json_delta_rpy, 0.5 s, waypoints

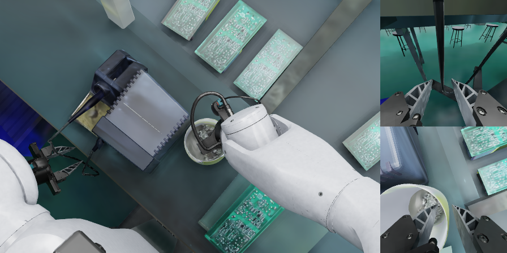R 332 48 59, 9 24 -97, 94 -35 0, 28. L 57 303 -130, 80 -25 -54, -30 -95 0, 39. Camera 167 -5 967, 14 12 -98, 66 -75 0

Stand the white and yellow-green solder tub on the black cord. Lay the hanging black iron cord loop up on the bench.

{"right": {"position": {"x": 1.0, "y": -0.1, "z": -0.2}, "rotation": {"roll": -0.2, "pitch": -0.2, "yaw": 0.2}, "grip": 0.00}, "left": {"grip": 0.00}}
